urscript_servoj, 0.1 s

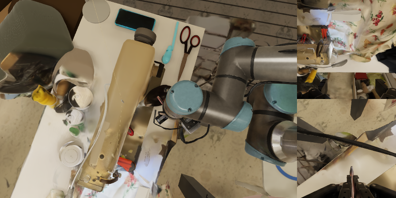R joints 90 -104 141 -128 -90 36, 308 -100 89, 1 0 -100, 58 81 0, 7. L joints 73 -127 112 -103 -83 -16, 367 296 439, 49 -2 -87, 0 100 -2, 88. Camera 358 5 841, 5 -17 -98, -95 -30 0
servoj([1.5765, -1.8165, 2.4690, -2.2276, -1.5724, 0.6301]) # right
rq_move(236) # right
servoj([1.2679, -2.2227, 1.9542, -1.7981, -1.4446, -0.2722]) # left
rq_move(0) # left

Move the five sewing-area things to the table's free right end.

servoj([1.5714, -1.8513, 2.4692, -2.2017, -1.5706, 0.6881]) # right
rq_move(254) # right
